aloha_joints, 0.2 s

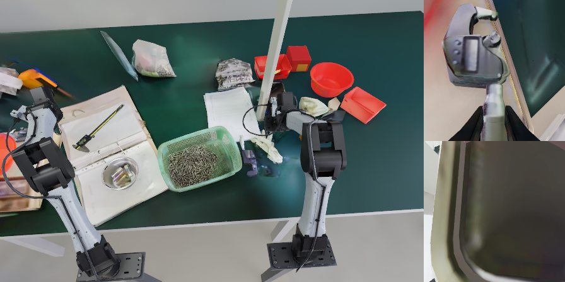R joints -1 123 84 -19 -5 1, 521 -307 22, 53 8 -84, 1 -100 -9, 33. L joints 24 135 121 -44 -36 -43, 480 631 120, 14 71 -69, 98 -21 -1, 18. Camera -134 -27 882, 57 -2 -82, -6 -100 -2
[0.420, 2.360, 2.109, -0.772, -0.635, -0.758, 0.19, -0.025, 2.147, 1.469, -0.331, -0.092, 0.013, 0.34]

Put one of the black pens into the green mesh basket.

[0.430, 2.343, 2.108, -0.777, -0.625, -0.752, 0.00, -0.016, 2.163, 1.474, -0.324, -0.091, 0.014, 0.33]
